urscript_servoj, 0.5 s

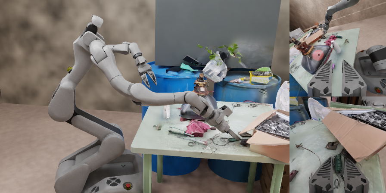R joints -18 -39 -16 -64 28 -43 20, 757 -412 24, 72 12 -68, 17 -99 0, 47. L joints 91 66 -35 -135 -23 13 -58, 378 143 181, 29 -70 -65, -93 -6 -36, 42. Base. Camera -10 -1832 827, 16 93 -34, 99 -17 0
servoj([-0.3057, -0.6809, -0.2858, -1.1150, 0.4889, -0.7553, 0.3464]) # right
rq_move(155) # right
servoj([1.5893, 1.1564, -0.6187, -2.3547, -0.4101, 0.2327, -1.0107]) # left
rq_move(165) # left
set_base([0.000, 0.000, 0.0000])

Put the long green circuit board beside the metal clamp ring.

servoj([-0.2870, -0.6640, -0.2997, -1.0642, 0.4768, -0.7206, 0.3540]) # right
rq_move(162) # left
set_base([0.000, 0.000, -0.0001])
